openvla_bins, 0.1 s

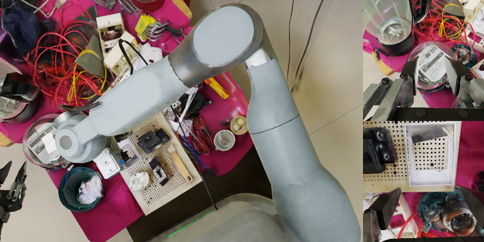R -185 58 989, 4 7 100, -84 54 -1, 81. L -380 102 811, 3 -67 75, 100 3 -1, 33. Camera 1060, 0 -14 -99

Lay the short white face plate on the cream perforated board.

133 130 114 123 130 129 205 128 128 128 128 128 128 84
